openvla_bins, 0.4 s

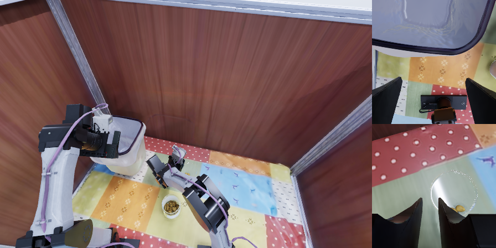R -27 222 880, 50 -26 83, 83 42 -37, 21. L -319 119 635, 2 23 97, 100 8 -4, 87. Camera 871, 3 -67 -74

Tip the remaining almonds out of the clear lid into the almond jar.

138 125 150 125 141 142 60 128 128 128 128 128 128 255
